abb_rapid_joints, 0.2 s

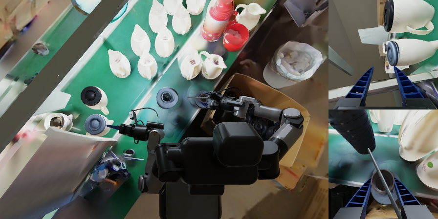R joints -50 -58 82 -101 -47 11 -81, 369 -50 88, 34 66 -67, 89 -45 0, 57. L joints 29 20 -5 -138 -63 90 102, 168 533 277, 20 96 -19, -5 -19 -98, 59. Camera 62 237 1509, 16 -1 -99, -2 -100 1
T_ROB_R: MoveAbsJ [-49.5,-58.2,81.7,-101.0,-47.4,11.4,-81.3], vmax, fine, tool0;
T_ROB_R: g_MoveTo 56.9;
T_ROB_L: MoveAbsJ [29.0,19.9,-4.7,-138.0,-63.5,90.5,101.5], vmax, fine, tool0;
T_ROB_L: g_MoveTo 58.7;

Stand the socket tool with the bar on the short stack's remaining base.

T_ROB_R: MoveAbsJ [-50.7,-58.6,82.7,-100.3,-48.5,10.5,-81.5], vmax, fine, tool0;
T_ROB_R: g_MoveTo 15.6;
T_ROB_L: g_MoveTo 59.8;
